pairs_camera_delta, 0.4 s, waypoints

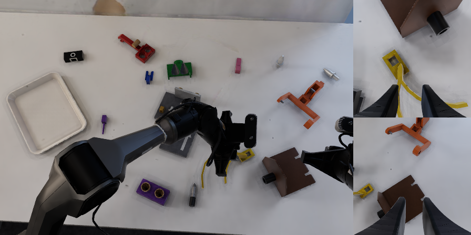R 323 74 658, 12 -17 98, 98 18 -8, 17. L 150 91 834, 48 43 76, -16 90 -41, 24. Camera 873, -2 -43 -90

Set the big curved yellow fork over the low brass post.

R: position x=+4 y=+3 z=-8 rotation rx=+1.2 ry=+1.1 rz=-2.2 grip=-1 | L: position x=+10 y=-10 z=+7 rotation rx=-0.7 ry=-0.3 rz=-5.7 grip=-1
